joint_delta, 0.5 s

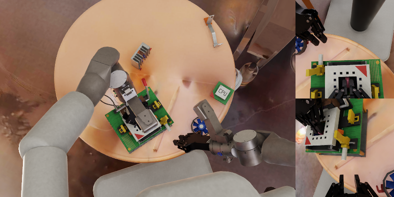R joints 5 52 -73 -90 69 -2 -1, 228 -113 62, 36 60 -71, 34 -80 -50, 23. L joints -62 -6 122 -31 -16 -44 -61, 312 -13 103, -49 -14 -86, -27 96 -1, 5. Camera 113 32 1304, 22 -7 -97, -30 -95 0

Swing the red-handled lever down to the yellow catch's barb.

R500500500500500500500499 L500500500500500500500515
